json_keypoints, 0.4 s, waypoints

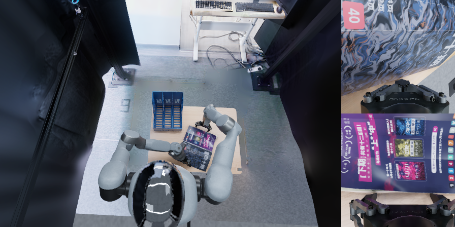R 446 -290 3, -22 8 -97, 31 95 1, 102. L 126 -190 8, -35 -48 -81, -26 -78 57, 0. Camera 44 -26 1456, 35 2 -94, 5 -100 0
{"right": {"points": [472.1, -298.8, 120.0, 427.0, -347.4, 2.9, 465.1, -231.7, 3.6]}, "left": {"points": [167.6, -132.5, 105.1, 123.6, -197.9, 14.1, 128.7, -182.4, 2.6]}}

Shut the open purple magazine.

{"right": {"points": [459.6, -296.5, 118.6, 411.3, -344.5, 2.6, 449.4, -228.8, 2.7]}, "left": {"points": [166.5, -132.6, 105.9, 123.7, -197.6, 14.0, 128.9, -181.9, 2.7]}}
